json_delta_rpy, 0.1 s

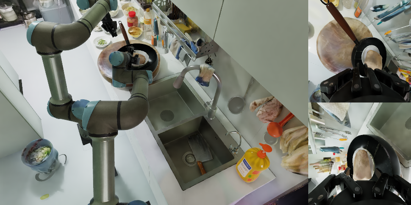R 424 532 409, 56 54 -64, -46 -44 -77, 87. L 398 736 486, 21 -37 -91, 46 -78 42, 20. Camera -28 -479 1334, 32 53 -79, 85 -52 0

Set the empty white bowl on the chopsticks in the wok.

{"right": {"position": {"x": -1.2, "y": -0.5, "z": 3.0}}}
